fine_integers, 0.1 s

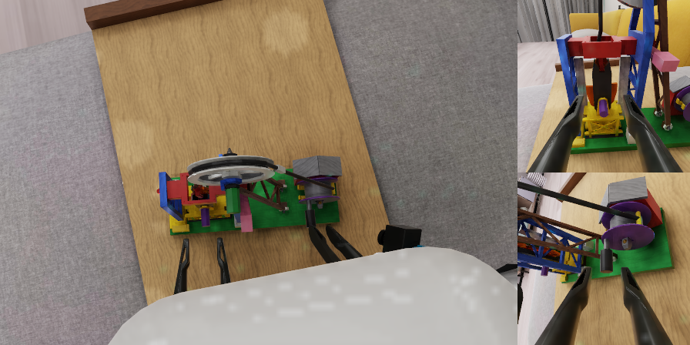R 208 -74 90, 80 34 -50, -9 -76 -65, 25. L 218 73 119, 98 -17 -1, -17 -98 0, 33. Camera 163 17 781, 19 -4 -98, -20 -98 0
20795,-7405,9043,-22551,5090,-10825,2464,21777,7296,11915,21357,-1850,21249,3346

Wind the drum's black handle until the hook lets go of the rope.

21101,-7311,8955,-22523,5090,-10826,2560,21795,7304,11941,21365,-1842,21245,3412
